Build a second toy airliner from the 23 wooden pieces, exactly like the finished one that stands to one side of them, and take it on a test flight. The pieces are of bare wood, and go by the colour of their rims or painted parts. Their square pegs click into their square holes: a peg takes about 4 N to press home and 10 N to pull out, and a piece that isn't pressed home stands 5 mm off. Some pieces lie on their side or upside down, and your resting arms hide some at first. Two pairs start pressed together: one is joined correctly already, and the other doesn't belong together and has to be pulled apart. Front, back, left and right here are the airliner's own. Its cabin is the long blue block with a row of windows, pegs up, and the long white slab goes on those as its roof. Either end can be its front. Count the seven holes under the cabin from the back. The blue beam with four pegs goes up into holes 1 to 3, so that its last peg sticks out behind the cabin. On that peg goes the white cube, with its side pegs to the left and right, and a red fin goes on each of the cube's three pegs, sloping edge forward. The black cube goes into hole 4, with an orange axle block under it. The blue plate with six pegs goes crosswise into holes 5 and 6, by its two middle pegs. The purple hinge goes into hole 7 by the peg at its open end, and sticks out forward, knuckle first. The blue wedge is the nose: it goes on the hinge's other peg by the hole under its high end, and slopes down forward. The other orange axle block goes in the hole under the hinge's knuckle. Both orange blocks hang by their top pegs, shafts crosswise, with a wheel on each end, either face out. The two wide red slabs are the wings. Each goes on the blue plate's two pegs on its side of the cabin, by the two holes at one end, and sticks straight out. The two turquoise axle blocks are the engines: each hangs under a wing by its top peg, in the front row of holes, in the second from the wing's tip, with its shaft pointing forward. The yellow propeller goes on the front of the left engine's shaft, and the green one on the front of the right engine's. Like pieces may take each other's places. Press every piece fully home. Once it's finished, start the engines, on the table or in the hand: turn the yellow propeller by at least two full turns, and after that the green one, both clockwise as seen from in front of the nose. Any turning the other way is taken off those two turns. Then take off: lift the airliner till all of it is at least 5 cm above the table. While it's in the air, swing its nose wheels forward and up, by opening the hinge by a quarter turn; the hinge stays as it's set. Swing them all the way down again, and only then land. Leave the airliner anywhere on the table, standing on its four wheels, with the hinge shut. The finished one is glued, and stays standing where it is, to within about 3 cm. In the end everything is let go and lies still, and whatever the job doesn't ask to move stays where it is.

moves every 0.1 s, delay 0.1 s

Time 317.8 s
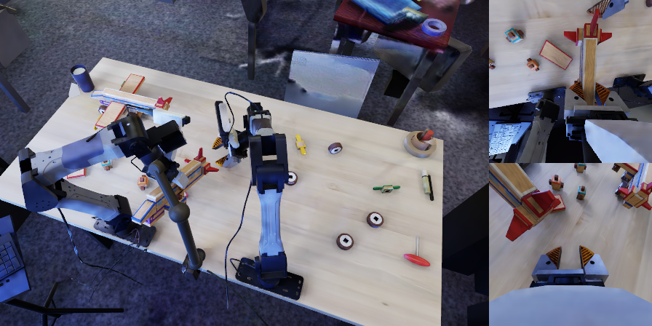C558 R482751415426567498481482596051 L455720366519598505592484463031

L466507515504469510490
L465506515504469510490
L464506516505469510490
L464505515506470509490
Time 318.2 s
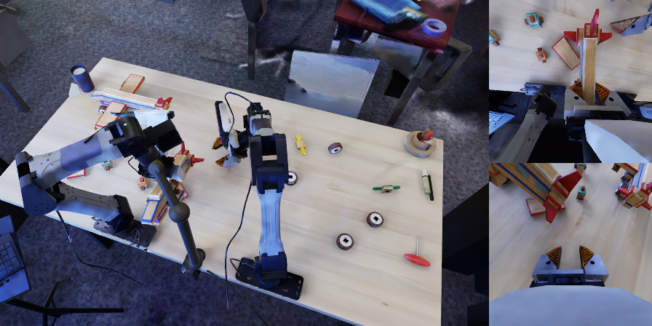C558 R482751415426567498481482596051 L450721371513599510599488491031

L463505516506470510490
L462504516506470510490
L461504517507470510490
L460504517507470510490
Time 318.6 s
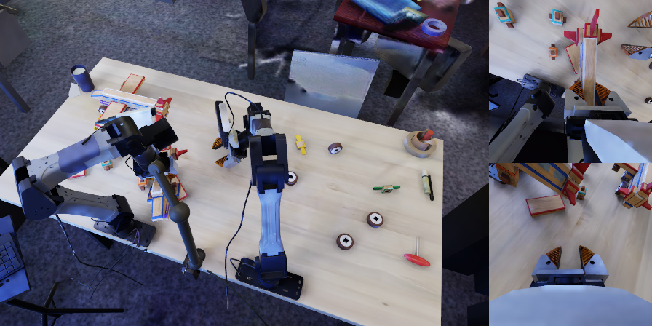C558 R482751415426567498481482596051 L444723375507598516598489519031

L459503516508470510490
L459501517508471510490
L458501517509471511490
L456500516509471511490
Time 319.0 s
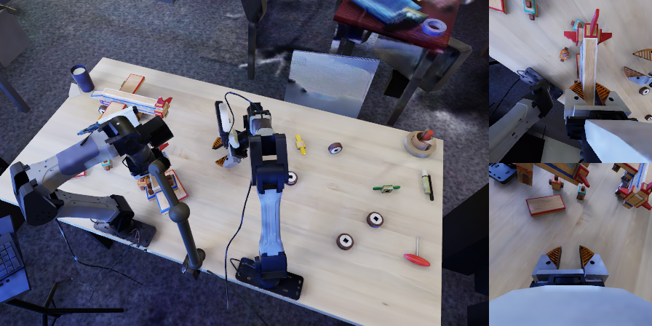C558 R482751415426567498481482596051 L437724380500598522588490546031

L455500516509471511490
R491498501504498500500 L454499515509471512490
R482497502507497501500 L453499515509472512490
R472495503512495501500 L452498514509472513490
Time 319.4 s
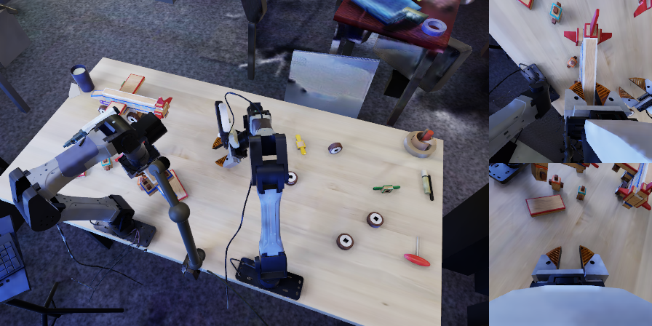C558 R481751415426567498480481596051 L429725385491596526572488569031

R464491505515494501500 L451497512509472514490
R460484508518495502500 L449496511509473515490
R460479513521496503500 L448496509509473515490
R461478514522497503500 L445496507508473516490
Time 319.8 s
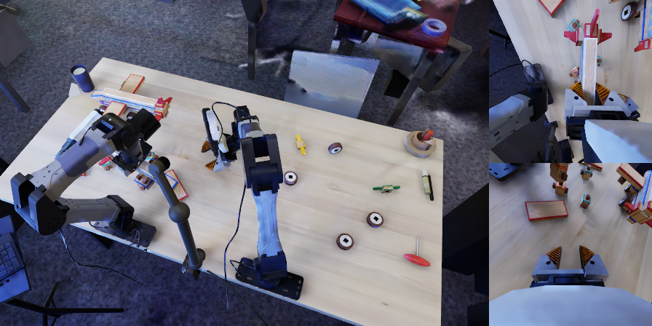C558 R470753413425566498473472592051 L419726390480594528550485585031

R462479515522498503500 L444495505507473517490
R461480514522499503500 L443494503506473518490
R460480515522499504500 L442494500504473519490
R460477515522500505500 L441497496501474520490
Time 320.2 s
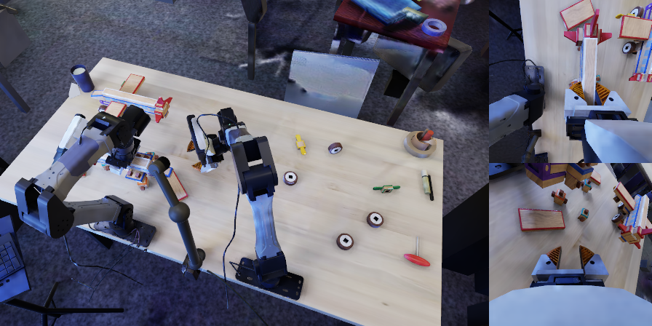C558 R458752412423564504469458585051 L408726393468591526524481595031

R460475516523500506500 L440499493499475521490
R462473515523501506500 L445503489495479520490
R466472515522502507500 L452504486492483518490
R471471515520503507500 L459503485491488516490
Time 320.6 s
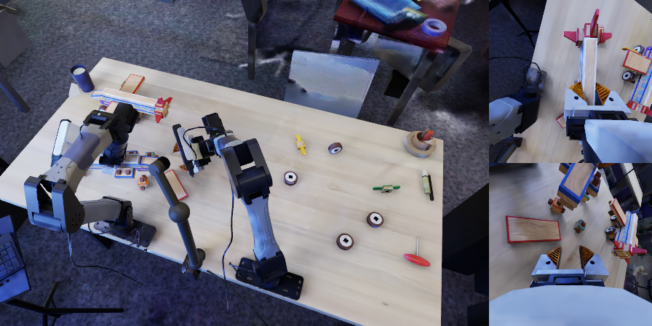C558 R446751412421560510468445577051 L395729393456588516500482598031

R481472516516504506500 L468499486492493515490
R484471516515504506500 L474500486492496514490
R486471515514503505500 L479501486491499513490
R486473512513503505500 L479503485491499512490
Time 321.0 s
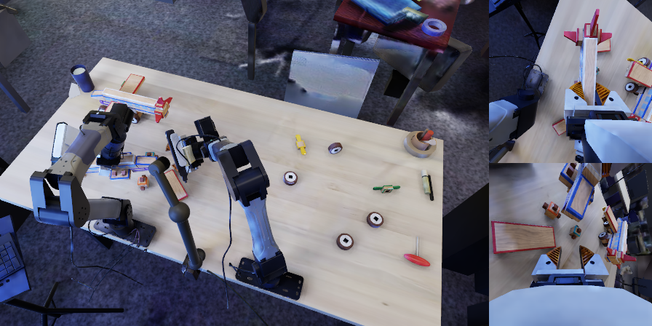C558 R440750413419556516470437571051 L391732393453588510492484598031

R485473509512502505500 L479502485491499512490
R486474508512502505500 L480501485491499512490
R487474509512503505500 L481501485491500511490
R487474509512503505500 L481502484490500511490
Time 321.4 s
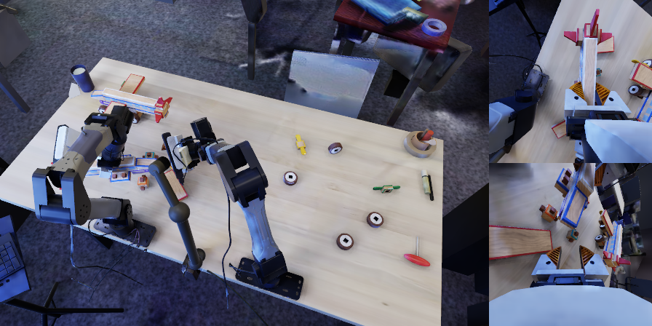C558 R437749413418554518471433568051 L390735392452588508490486598031

R489474510511503505500 L482500484491500511490
R492474510510503504500 L483497484491501511490
R494475510509503504500 L483495485491501511490
R496476509508502503500 L484493485491501511490
